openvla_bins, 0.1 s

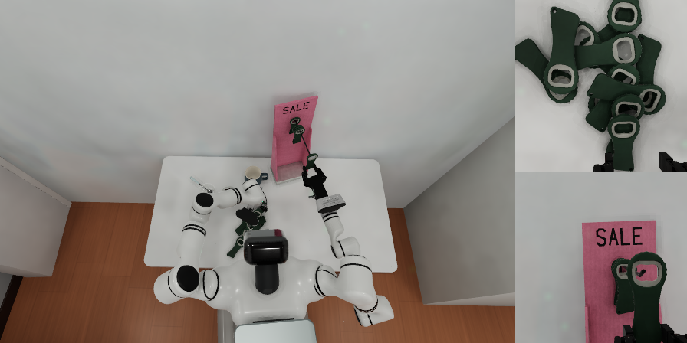R 206 -11 1186, -27 -84 47, 96 -24 12, 35. L 2 165 1407, 6 30 95, -87 -45 20, 55. Camera 1411, -1 -46 -89

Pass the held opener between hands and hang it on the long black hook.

124 119 136 128 128 128 0 128 133 135 129 128 128 228
